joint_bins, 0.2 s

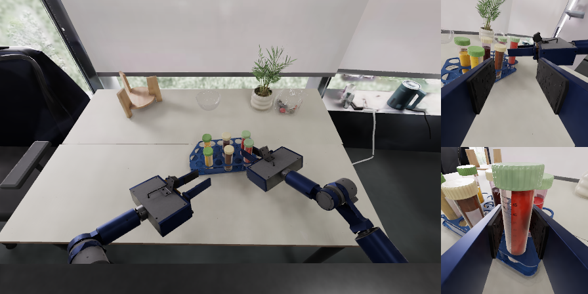R joints -86 73 65 -104 29 30 -13, 591 -96 92, 78 53 -33, 56 -83 0, 27. L joints -63 -90 135 -133 -2 36 8, 442 58 148, 66 -72 -21, -69 -69 23, 47. Torso joints 532. Base. Head 0 50. Camera 119 -1 663, 65 0 -76, 0 -100 -1

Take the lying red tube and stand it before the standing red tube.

124 124 122 137 133 102 124 63 128 128 128 128 128 128 128 142 128 128 128 128 128 128
